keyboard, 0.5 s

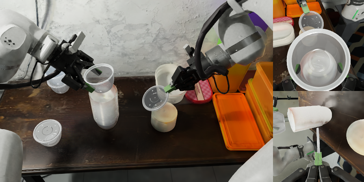R 116 616 564, -83 52 -21, 51 85 11, 1. L -134 575 560, 77 62 -15, -17 -2 -99, 78. Camera 829, 0 74 67, 100 -1 0

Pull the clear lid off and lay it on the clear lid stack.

R> d22 f39 w9 x1 L> f1 x33
